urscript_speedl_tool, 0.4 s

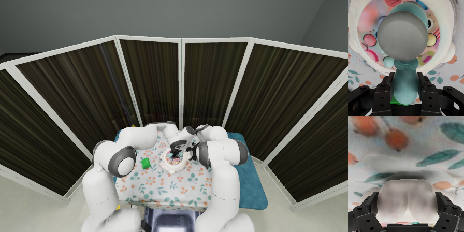R 93 1105 612, -69 71 -14, 20 0 -98, 71. L -44 1009 563, -39 92 0, 23 10 -97, 30. Camera 1139, -2 72 70, 100 3 0

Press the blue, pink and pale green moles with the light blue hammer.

speedl(in_tool([-0.009, -0.001, -0.009, -0.01, 0.01, 0.00]), a=5) # right
rq_move(1) # right
speedl(in_tool([0.003, 0.001, -0.001, 0.01, 0.02, 0.00]), a=5) # left
rq_move(255) # left
